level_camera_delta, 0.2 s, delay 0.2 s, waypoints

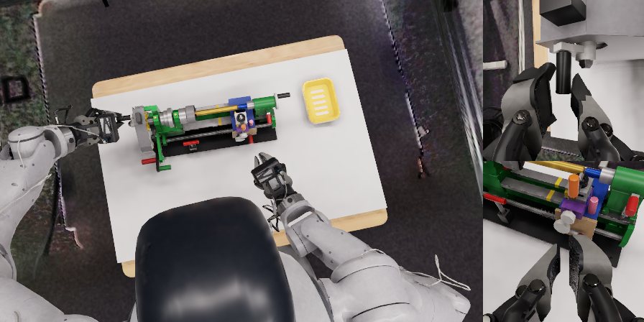R 49 1207 188, -49 34 80, 85 0 52, 7. L -328 1212 292, 65 61 45, 15 49 -86, 13. Camera 1361, 0 99 15, 100 0 0

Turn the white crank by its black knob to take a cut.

R500500501499500499499 L502495489500500499494
